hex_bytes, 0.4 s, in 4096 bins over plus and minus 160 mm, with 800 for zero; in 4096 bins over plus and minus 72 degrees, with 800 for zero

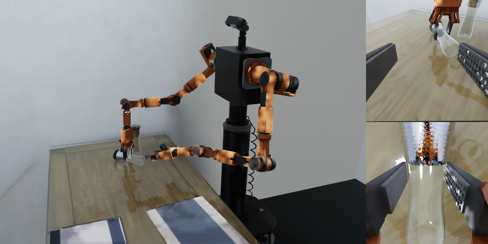R -335 931 1915, -3 100 -7, 42 8 90, 43. L -173 814 1715, -74 34 57, 61 1 79, 71. Camera 956, 0 34 94, 100 0 0

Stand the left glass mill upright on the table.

7F17EB75D7E488B7CEFFF800800800800800800019
